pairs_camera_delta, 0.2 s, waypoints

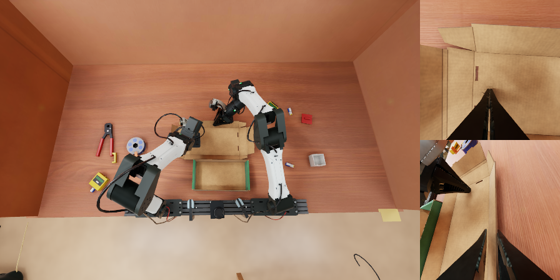R 27 -84 922, -68 53 51, 2 -68 74, 15. L -94 -2 903, 0 -7 100, 100 -2 0, 0. Camera 878, 0 -30 -95

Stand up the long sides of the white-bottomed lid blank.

R: position x=+0 y=-3 z=-2 rotation rx=+0.8 ry=+0.0 rz=-0.1 grip=-2 | L: position x=-1 y=+4 z=+4 rotation rx=-1.1 ry=+0.1 rz=+0.0
